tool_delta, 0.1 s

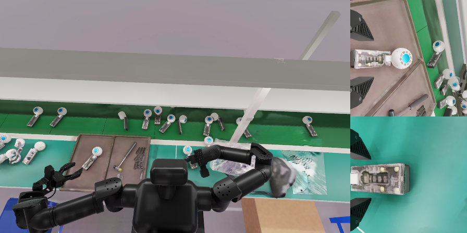R 137 1322 524, -14 92 36, -94 0 -35, 66. L -603 1244 427, 43 56 71, 86 0 -52, 63. Camera 1342, 2 83 55, 100 -2 0

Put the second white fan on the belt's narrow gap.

R500500500500500500496 L500500500500500500502
